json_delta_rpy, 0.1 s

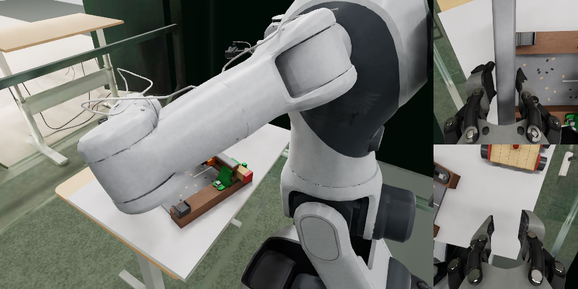R 390 -285 216, 48 13 -87, 26 -97 0, 40. L 461 261 147, 47 -13 -87, -27 -96 0, 30. Camera -114 660 698, 44 -67 -60, -83 -55 0

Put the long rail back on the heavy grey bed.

{"right": {"grip": 0.34}, "left": {"position": {"x": -9.8, "y": -3.7, "z": 0.9}, "rotation": {"roll": 0.0, "pitch": -0.1, "yaw": 0.4}, "grip": 0.00}}
